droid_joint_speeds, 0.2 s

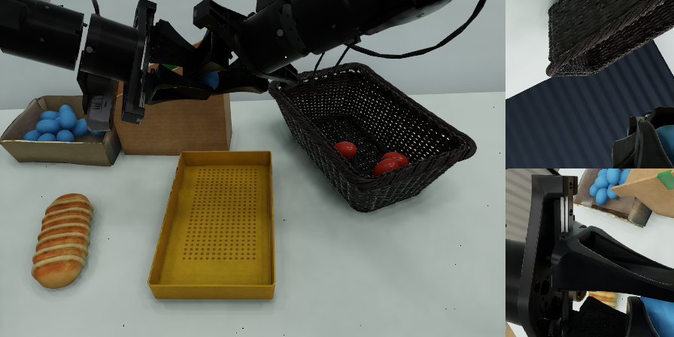R joints 27 123 -79 91 34 -62, 417 75 215, 28 79 -55, 37 -62 -69, 32. L joints -6 120 -70 -83 58 -20, 420 80 211, 23 -86 -45, 89 0 46, 31. Camera 29 13 416, 75 2 -66, 1 -100 -2

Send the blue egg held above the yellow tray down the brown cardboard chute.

[0.00, 0.00, 0.00, 0.00, 0.00, 0.00, 0.51, 0.00, 0.00, 0.00, 0.00, 0.00, 0.00, 1.00]
